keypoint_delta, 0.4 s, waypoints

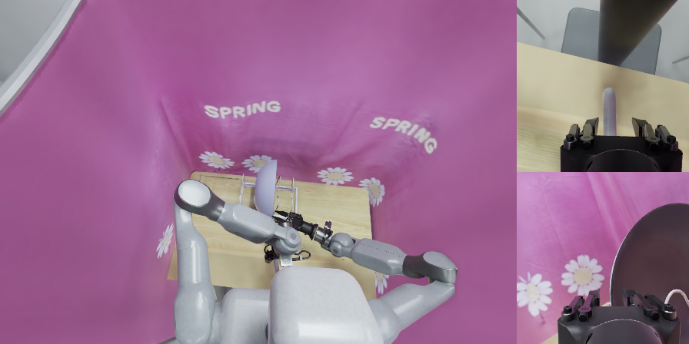R 79 1102 342, -89 8 44, 44 37 82, 34. L 72 1153 147, -7 99 -14, -99 -9 -12, 51. Camera 1346, 0 89 45, 100 0 0

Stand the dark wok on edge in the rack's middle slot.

R539469483499499498504502505 L482459507496499501505500502
